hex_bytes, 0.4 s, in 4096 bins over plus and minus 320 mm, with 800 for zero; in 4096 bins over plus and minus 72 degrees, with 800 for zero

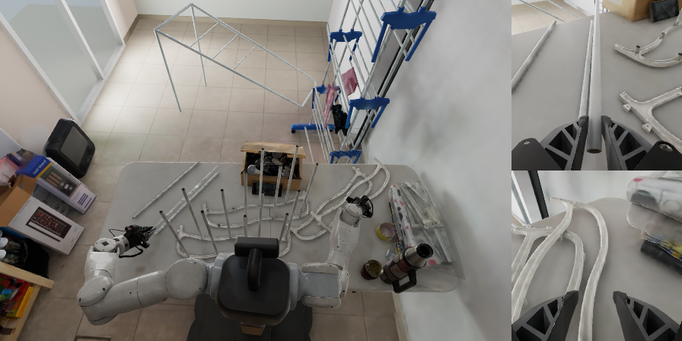R 590 1304 679, 59 55 59, 70 0 -71, 36. L -487 1275 512, 50 59 64, 79 -1 -61, 11. Camera 1379, 1 83 56, 100 -1 0

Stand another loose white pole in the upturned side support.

800800800800800800907800800800800800800FFF
